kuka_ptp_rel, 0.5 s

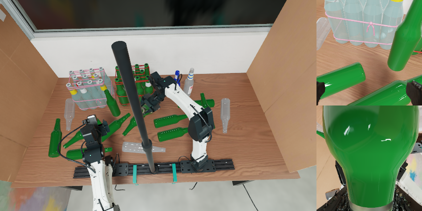R joints 34 104 102 -73 -45 81, 256 52 268, -23 68 -70, -71 -61 -36, 39. L joints 16 20 26 -32 -1 -1, 215 319 211, 86 28 -43, 30 -95 -1, 90. Camera -200 -23 1008, 55 -1 -84, -4 -100 -1

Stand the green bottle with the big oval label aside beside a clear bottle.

R: PTP_REL {A1 1.13, A2 1.14, A3 -8.27, A4 7.30, A5 -13.06, A6 11.51}
R: GRIP(0.0)
L: GRIP(91.1)
